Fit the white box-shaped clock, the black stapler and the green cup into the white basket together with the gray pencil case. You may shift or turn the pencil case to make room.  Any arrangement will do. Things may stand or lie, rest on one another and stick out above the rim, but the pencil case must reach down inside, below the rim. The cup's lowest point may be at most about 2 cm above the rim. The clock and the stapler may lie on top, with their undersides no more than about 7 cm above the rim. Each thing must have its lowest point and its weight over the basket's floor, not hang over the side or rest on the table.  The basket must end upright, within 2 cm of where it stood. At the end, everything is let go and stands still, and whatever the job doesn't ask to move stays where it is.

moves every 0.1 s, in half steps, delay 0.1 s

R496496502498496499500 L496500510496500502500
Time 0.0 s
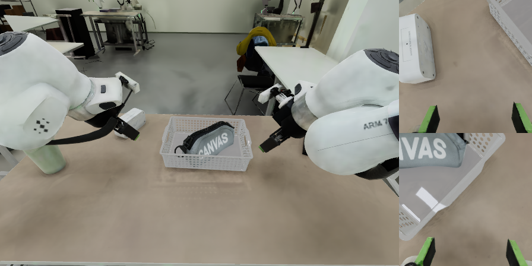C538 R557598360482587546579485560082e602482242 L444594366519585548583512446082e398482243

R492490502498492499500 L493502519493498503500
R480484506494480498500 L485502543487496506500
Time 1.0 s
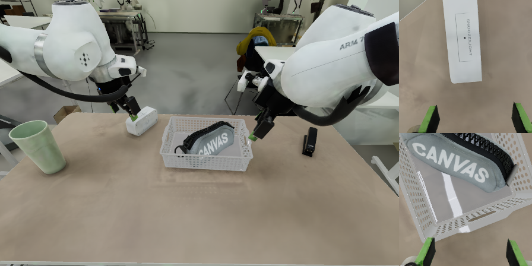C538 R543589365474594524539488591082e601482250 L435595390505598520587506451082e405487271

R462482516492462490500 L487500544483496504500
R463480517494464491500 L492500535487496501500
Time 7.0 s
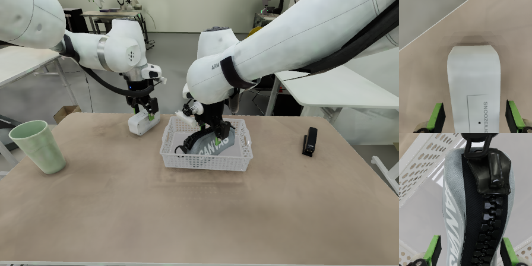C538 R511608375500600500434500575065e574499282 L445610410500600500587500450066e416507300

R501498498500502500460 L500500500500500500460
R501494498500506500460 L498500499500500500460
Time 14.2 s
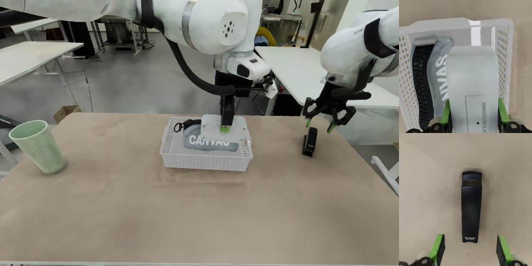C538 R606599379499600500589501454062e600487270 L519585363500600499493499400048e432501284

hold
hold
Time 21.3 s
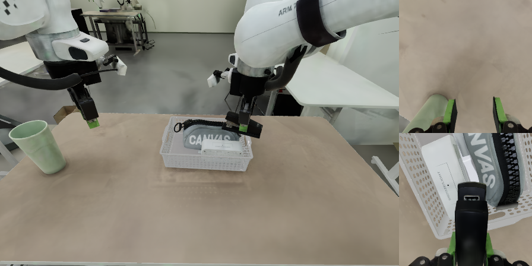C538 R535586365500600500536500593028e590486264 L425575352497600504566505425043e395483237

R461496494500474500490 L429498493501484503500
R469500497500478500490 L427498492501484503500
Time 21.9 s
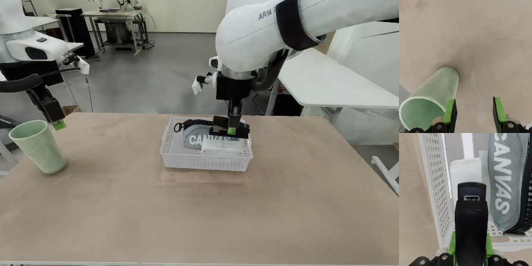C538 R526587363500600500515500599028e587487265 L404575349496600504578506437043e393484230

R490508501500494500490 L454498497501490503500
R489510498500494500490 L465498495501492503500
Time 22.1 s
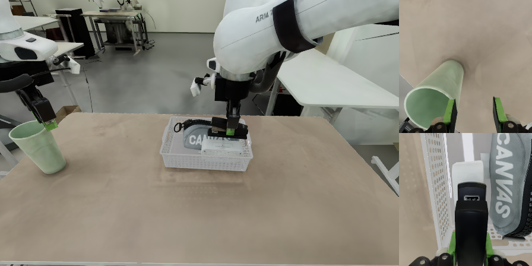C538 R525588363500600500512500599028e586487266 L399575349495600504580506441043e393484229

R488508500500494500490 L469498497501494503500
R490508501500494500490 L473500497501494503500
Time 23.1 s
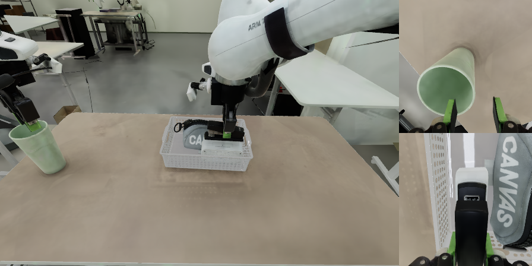C538 R522590362500600500508500600028e585488267 L390575348495600504585507447043e393484228

L493500500
hold
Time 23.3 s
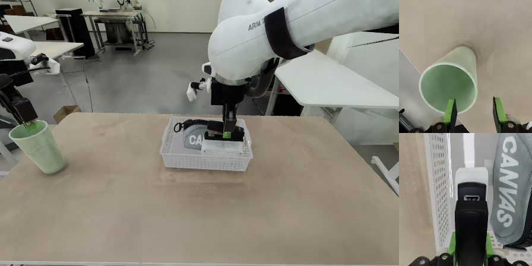C538 R522590363500600500508500600028e585488267 L389575348495600504585507448043e393484227

hold
hold
hold
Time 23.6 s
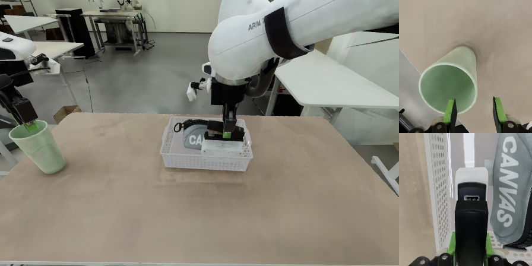C538 R522590362500600500508500600028e585488267 L389575348495600504585507448043e393484227

hold
hold
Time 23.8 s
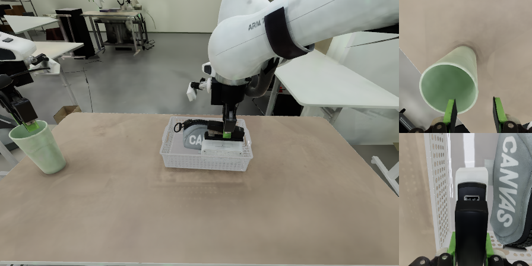C538 R522590362500600500508500600028e585488267 L389575348494600504585507447043e393484227

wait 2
R500504500500498500490 L502504501
R500506500 L503510502
R500512500 L507522504
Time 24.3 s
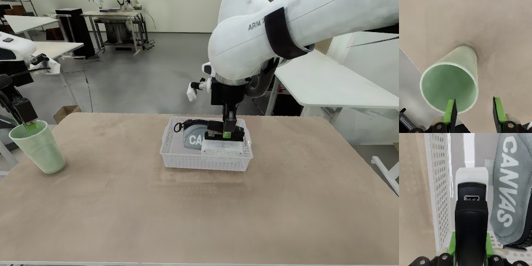C538 R523591362500600500507500600028e585488267 L389575348494600504585508448043e393484228

R499518502 L507530507
R499520502 L506530506
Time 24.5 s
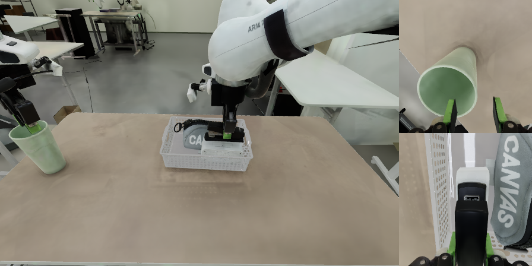C538 R523592362500600500507500600028e585488267 L389577348494600504585508448043e393484229

R499518502 L503524502
R497514501 L502520501
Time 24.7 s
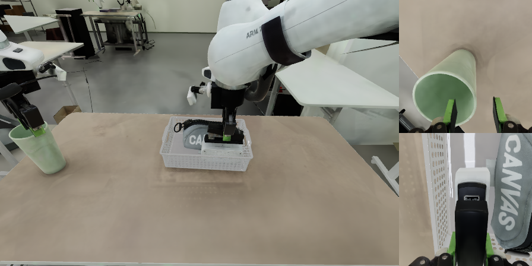C538 R523593362500600500507500600028e584488267 L390580349494600504585508448043e393484230

R497512501 L502520501
R499514502 L501518503
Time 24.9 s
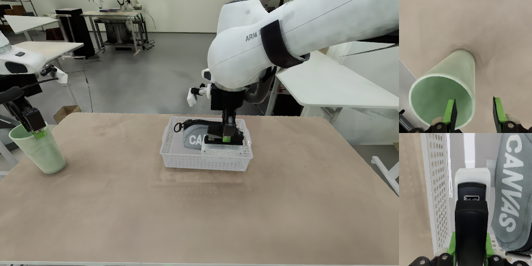C538 R522595362500600500507500600028e584488268 L390582348494600504585508447043e393484230

R499514502 L499516502
R499514502 L499514502
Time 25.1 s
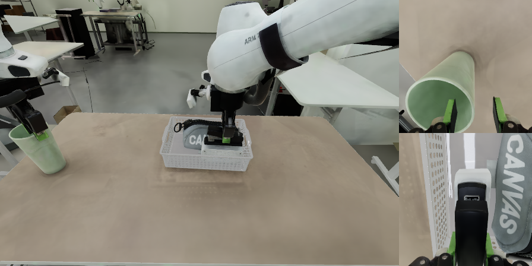C538 R522596362500600500507500600028e584489268 L390584349494600504585508447043e393484231

R499512502 L499514502
R499508502502498501520 L499514502
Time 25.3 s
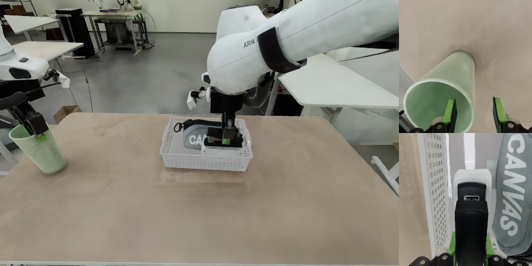C538 R522597362500600500507500600028e583489268 L390585349494600504585508447043e393484231

R499506502502498501520 L499514502
R500504500500500500520 L500508500
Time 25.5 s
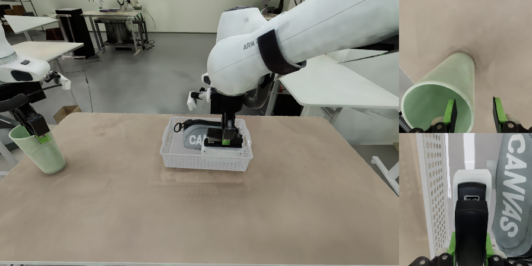C538 R522597363500600500507500600031e583489268 L390586349494600504585508447043e393483232

R501504498500500500513
hold
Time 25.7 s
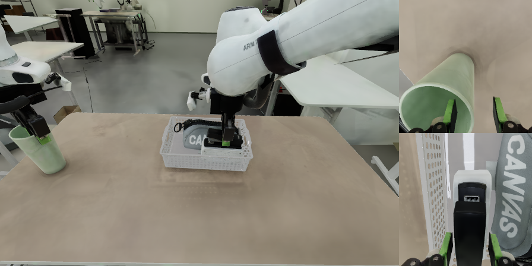C538 R522597363500600500507500600046e583489268 L390587349494600504585508447043e393483232

hold
hold
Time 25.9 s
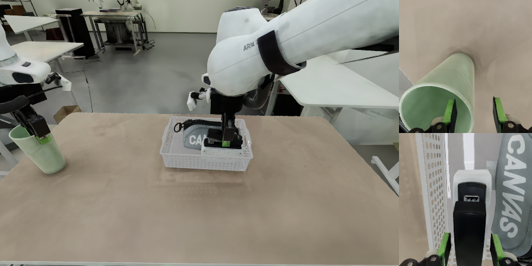C538 R522598362500600500507500600048e583489268 L390587349494600504585508448043e393483232

hold
hold
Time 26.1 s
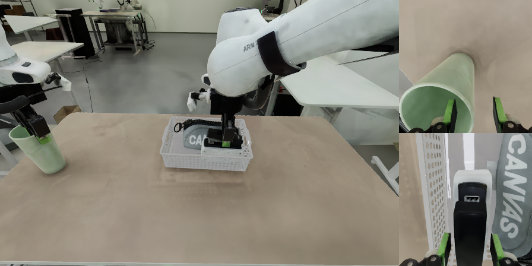C538 R522598362500600500507500600048e583489268 L390587349494600504585508448043e393483232

hold
R500490500 L500500500500500500460
R503482499 L500502500500500500460
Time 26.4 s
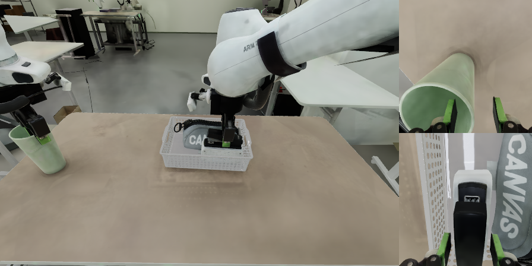C538 R522598362500600500507500600048e583489268 L390587349494600504585508448042e393483232

R515466495500500500534 L500502500500500500460
R529460492498500499534 L500502500500500500468
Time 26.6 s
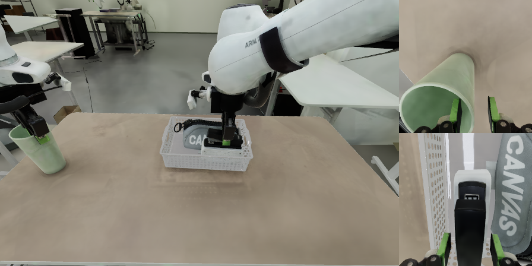C538 R523595362499600500507500600049e584488267 L390587349494600504585508448027e393483232

R547460490498500499532 L500500500500500500477
R556466486501500498523 L500500500500500500486
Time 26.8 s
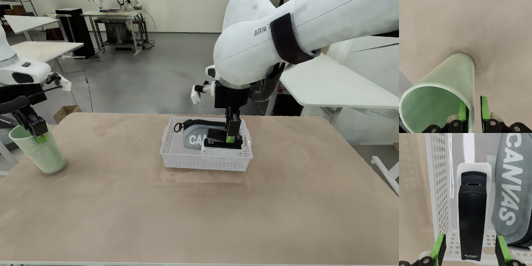C538 R526591361499600500507500600064e587487265 L390587349494600504585508448010e393483232

R563472483501500498514 L500490500500500500494
R561472482500500500505 L500480500500500500495
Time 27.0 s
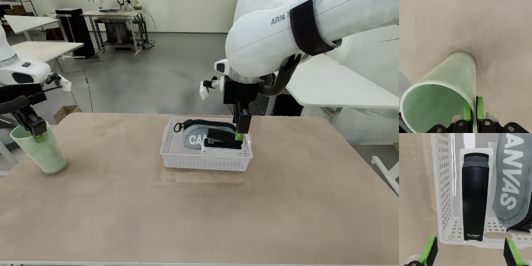C538 R532588360500600500507500600080e590485262 L390587349494600504585508448005e393483232

R560470484 L511460502500500500495
R558472487 L522450500500500500495
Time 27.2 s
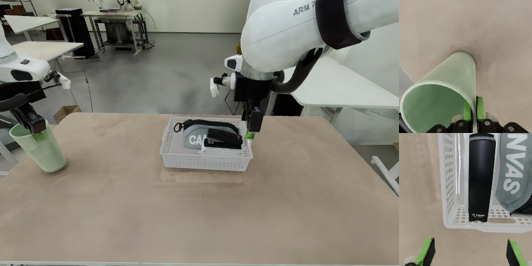C538 R538585358499600500507500600082e594484258 L390585349494600505585508448005e393484231

R553478484 L544450502
R548484488 L556460502
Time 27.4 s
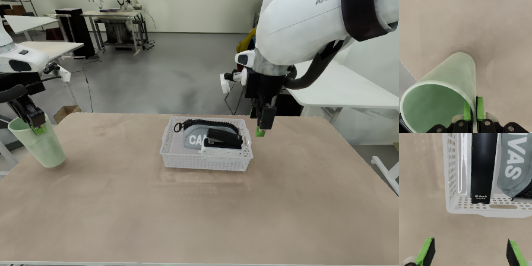C538 R544582357499600500507500600082e598483255 L393579349493600505585508448005e393484230

R542492489 L565466506
R537496490 L565466506
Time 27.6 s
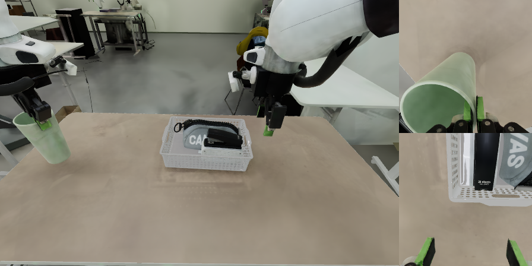C538 R548580356499600500507500600082e600483252 L399576350493600505585508448005e393484230

R530500490 L565466506
R526500493 L565466506
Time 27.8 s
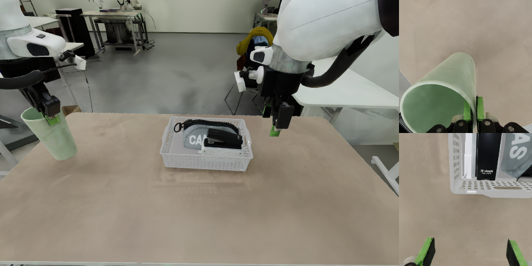C538 R552580355499600500507500600082e602482250 L405572350493600505585508448005e394484230

R521500497 L565466506
R518500497 L565466506
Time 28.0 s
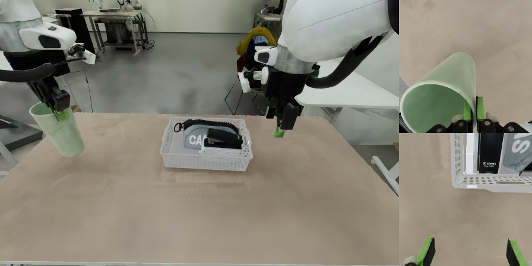C538 R554580354499600500507500600082e603482249 L412569351493600505585508448005e395483231

R515500498 L567466507
R515500498 L565466506
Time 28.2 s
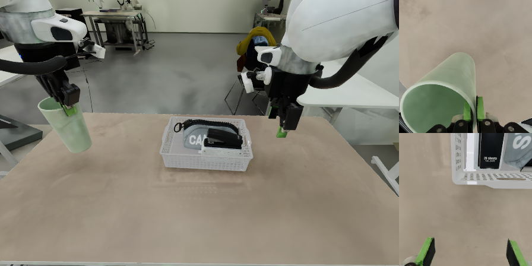C538 R555580354499600500507500600082e604482248 L419566352493600505585508448005e395483233

R515500498 L565468506
R515500498 L565468506
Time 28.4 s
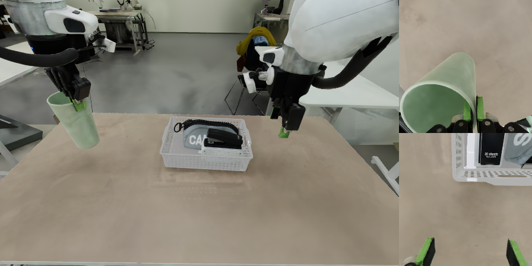C538 R557580353499600500507500600082e604482248 L425562352493600505585508448005e396483235

R514500497 L568476508
R514500497 L569482506
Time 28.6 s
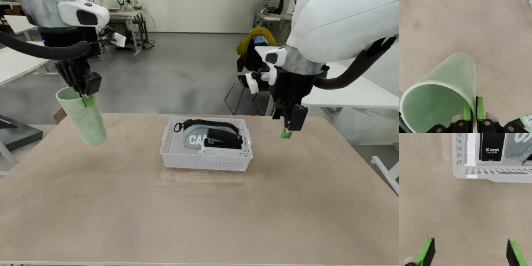C538 R558580353499600500507500600082e605482247 L432559353493600505585508448005e397483237

R508500498 L571492507
R504500500 L572496506
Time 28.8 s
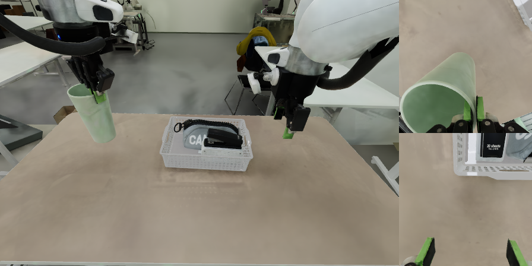C538 R559580353499600500507500600082e605482246 L439558354493600505585508448005e399483240

L574498507
L574498507
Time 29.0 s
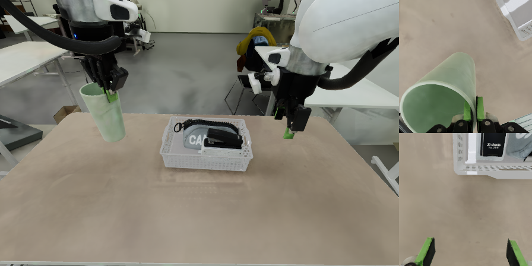C538 R559580353499600500507500600082e605482246 L447558355493600505585508448005e401482243

L573496508
L571498507
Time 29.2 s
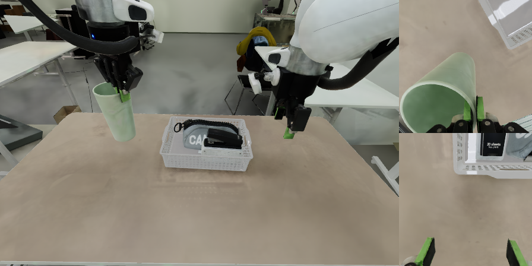C538 R559580353499600500507500600082e605482246 L454558356493600505585508448005e403483246

L571498507
L571498507
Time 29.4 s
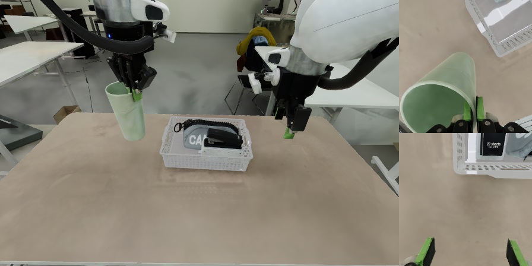C538 R559580353499600500507500600082e605482246 L462558356494600505585508448005e405483250

L571496507
L569498506
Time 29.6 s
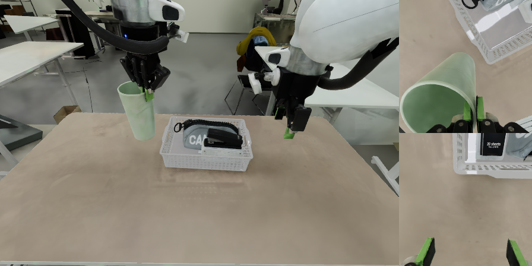C538 R559580353499600500507500600082e605482246 L469558357494600505585508448005e407484254

L564498507
L560498507
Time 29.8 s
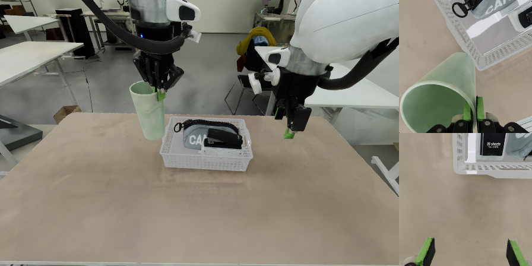C538 R559580353499600500507500600082e605482246 L476558358494600505585508448005e409485258

L551496506
L543496503
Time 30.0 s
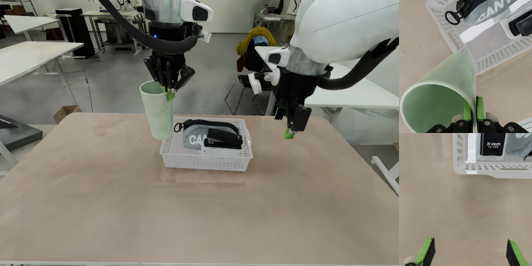C538 R559580353499600500507500600082e605482246 L482558358494600505585508448005e412486261

L533496504
L528498504
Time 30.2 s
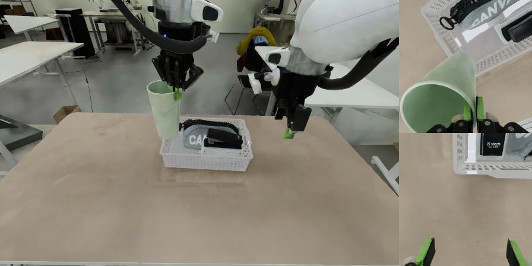C538 R559580353499600500507500600082e605482246 L486558359494600505585508448005e413486264

L524498503
L521498501
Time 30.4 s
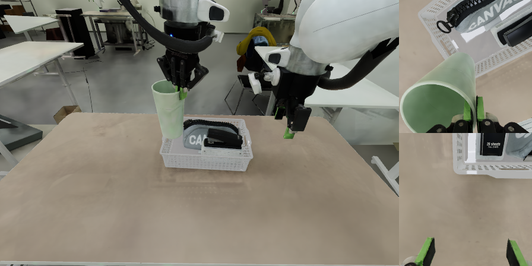C538 R559580353499600500507500600082e605482246 L489558359494600505585508448005e414487266

L516496501
L514498500
